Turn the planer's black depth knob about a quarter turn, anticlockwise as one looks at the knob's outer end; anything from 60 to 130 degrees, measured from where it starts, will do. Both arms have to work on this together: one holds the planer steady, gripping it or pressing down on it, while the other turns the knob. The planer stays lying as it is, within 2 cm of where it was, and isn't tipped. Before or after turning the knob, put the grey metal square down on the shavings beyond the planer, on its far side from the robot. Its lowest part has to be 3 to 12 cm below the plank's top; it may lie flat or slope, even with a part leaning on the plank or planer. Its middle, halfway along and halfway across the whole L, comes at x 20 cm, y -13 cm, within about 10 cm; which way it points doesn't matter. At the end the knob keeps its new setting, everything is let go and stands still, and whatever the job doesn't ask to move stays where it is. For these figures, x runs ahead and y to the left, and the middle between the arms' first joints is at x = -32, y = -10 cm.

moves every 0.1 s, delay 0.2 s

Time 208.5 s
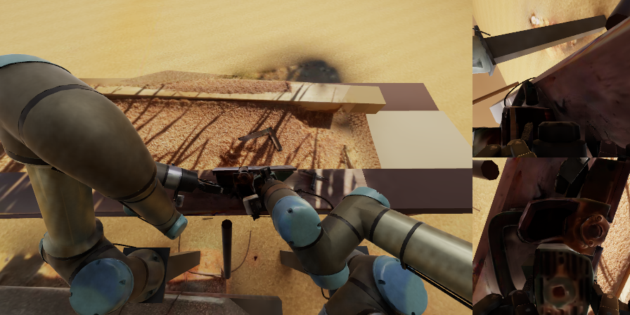C565 R524655295498586551467452581061 L489675294584553494454577544063

hold
hold
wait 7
L501498500500501500514
L501498500500501500509
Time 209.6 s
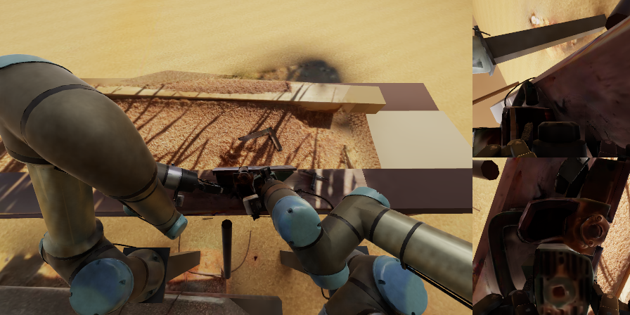C565 R524655295498586551467452581061 L489675294585553494454577544063

L500498500500499503509
L500499501500496506506
L498498501500493512500
L497497500499491515500
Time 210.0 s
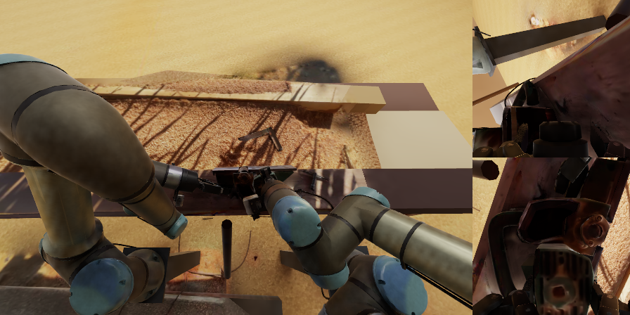C565 R524655295498586551467452581061 L489675294584555495453577544073

L497496499500490517500
L498497499499489518500
L500499500500489519500
L502500501500489519500
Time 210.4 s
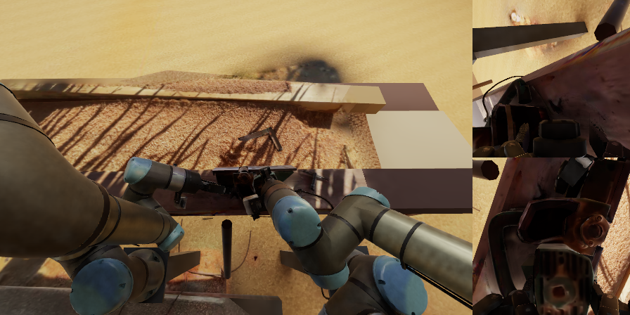C565 R524655295498586551467452581061 L488674294572569503435566537072

L503503501500490517500
L503503501500490516500
L503503501500492512500
L503501501500494509500
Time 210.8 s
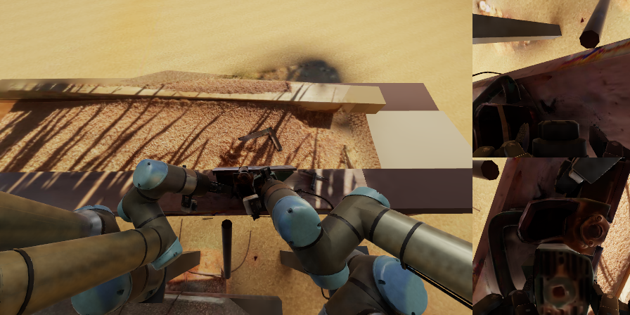C565 R524655295498586551467452581061 L488675294553584511417549527072

L502501501500498504500
hold
hold
hold
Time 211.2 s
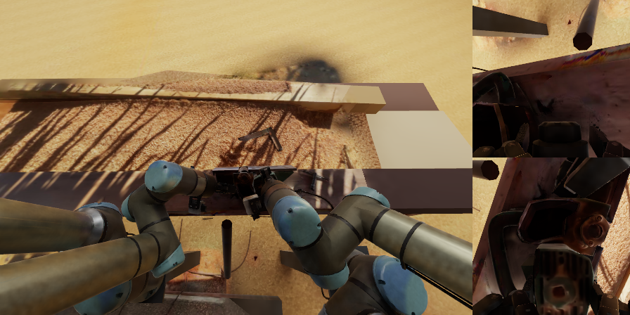C565 R524655295498586551467452581061 L489676294544589514411541521072

hold
L500499500500500500460
L500499500500500500460
L500499500500500500460
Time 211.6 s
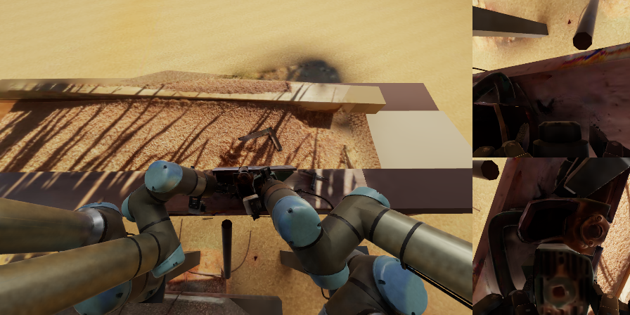C565 R524655295498586551467452581061 L489676294544589514411541521072

L501499500500500500460
L501498500500502497460
L501498500500503493460
L501498500500507487490
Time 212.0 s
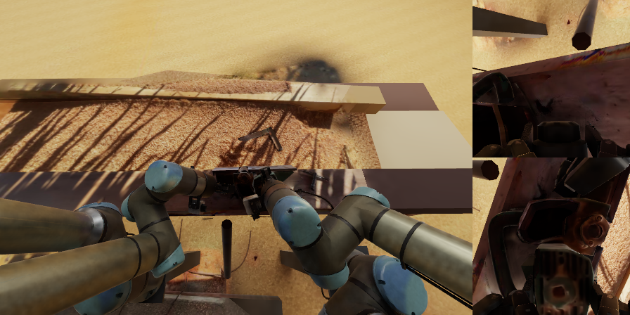C565 R524655295498586551467452581061 L489676294543589514411540521063

L501498500500509484490
L501499500501511482490
L500499500501511481490
L500499500501511481490
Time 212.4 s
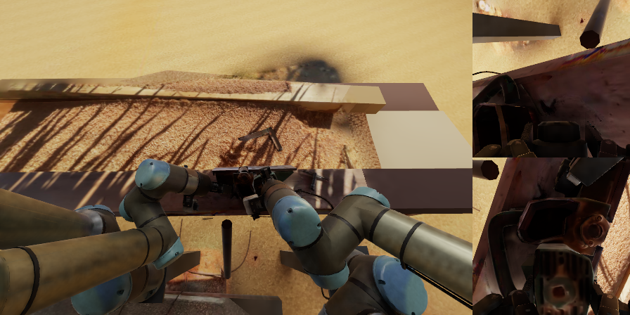C565 R524655295498586551467452581061 L489675294557581509420553528064

L500499499501511481490
L501499500501510483490
L500499500501510483490
L500499500500508487490
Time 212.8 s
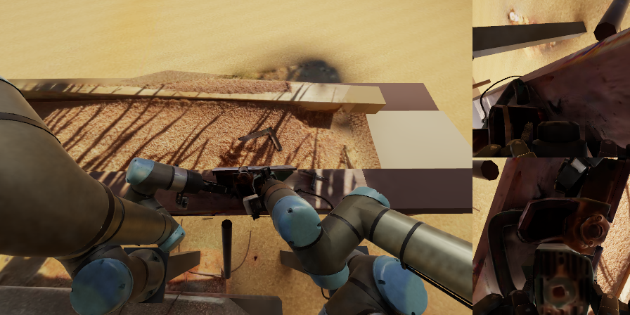C565 R524655295498586551467452581061 L489675294575566501439569539064

L500499500500506490490
L500500500500502496490
hold
hold
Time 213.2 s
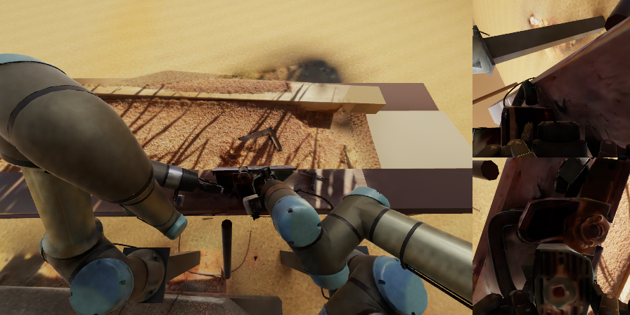C565 R524655295498586551467451581061 L489675294584554494454577544064

hold
hold
R500499500500500500526 L500499500500500500514
R500499500500500500526 L500499500500500500509
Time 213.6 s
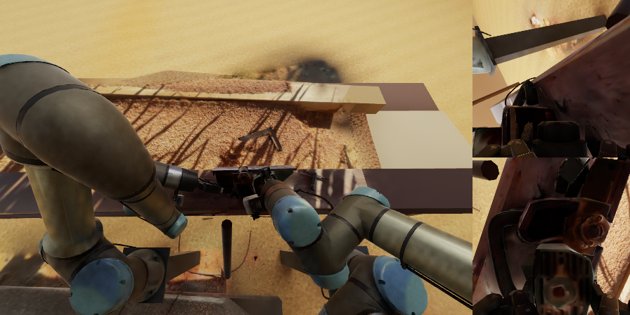C565 R524655295498586551467451581061 L489675294585553494455578544063

R500499500500500500526 L500499500500500500509
R501500500500500500520 L500500500500500500506
R501492495500500500507 L491495500500499502500
R501483490 L483489500500498504500
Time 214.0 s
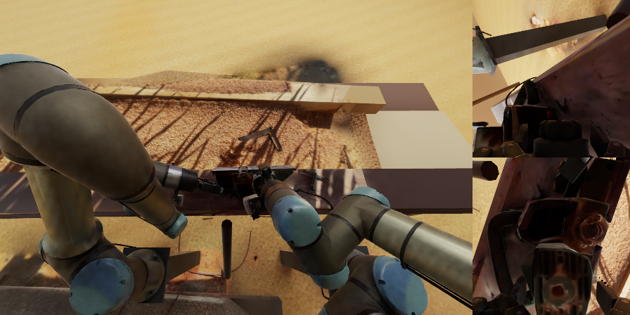C565 R524655295498586551467451581084 L489675294585553494455578544073

R500473484 L474475501500494509500
R500469483 L472465501499492513500
R500467482 L475456501500490517500
R501467483 L480454500499490518500
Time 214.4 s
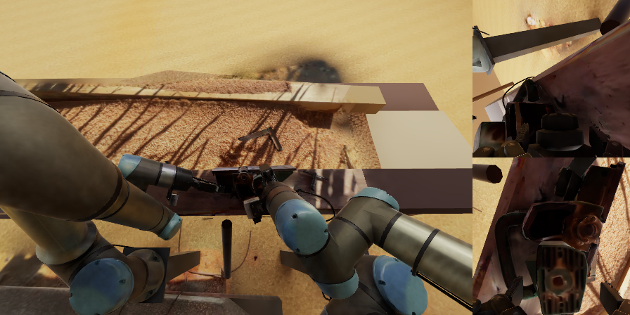C565 R524650292498586551467452581087 L484671294582557496450576543072

R501472486 L488463500500491515500
R501477488 L491471501500493511500
R500488494 L496488500500497505500
R500495497 L498494500
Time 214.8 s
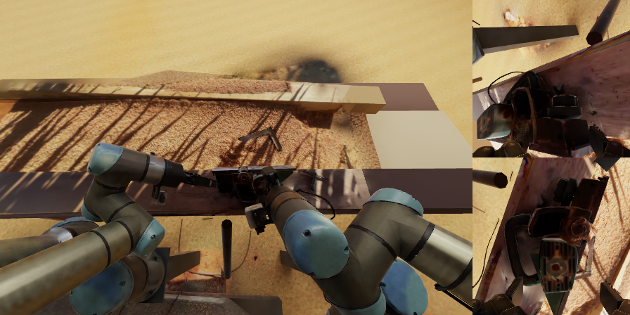C565 R524638286498586551467452581087 L476654295568573505430562534072

hold
hold
hold
hold
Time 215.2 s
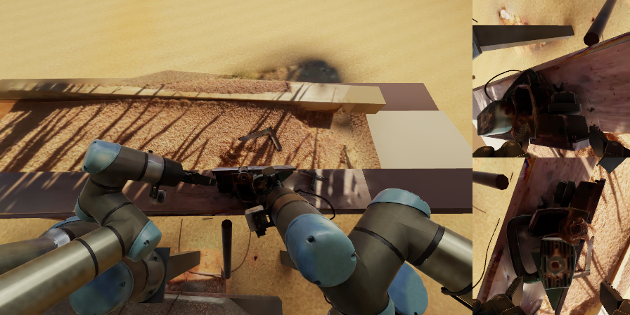C565 R524636284498586551467451581087 L476652295566575507427560533072

hold
hold
hold
hold
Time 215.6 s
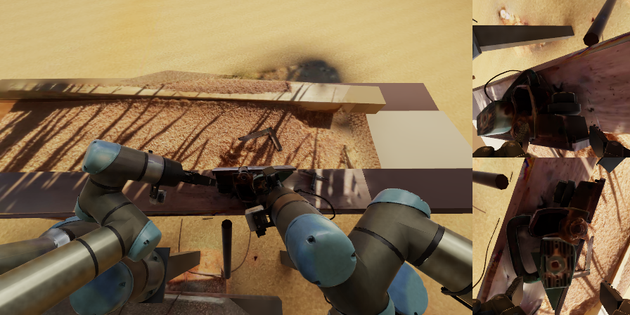C565 R524636284498586551467451581087 L476652295565575506427560533072

hold
hold
hold
hold
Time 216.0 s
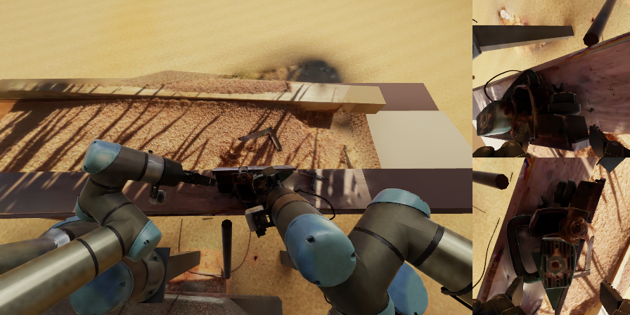C565 R524636284498586551467451581087 L476652295565575506427560533072

hold
hold
hold
hold
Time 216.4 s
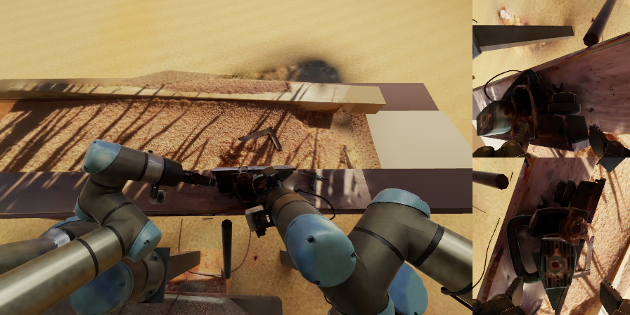C565 R524636284498586551467451581087 L476652295565575506427560533072

done
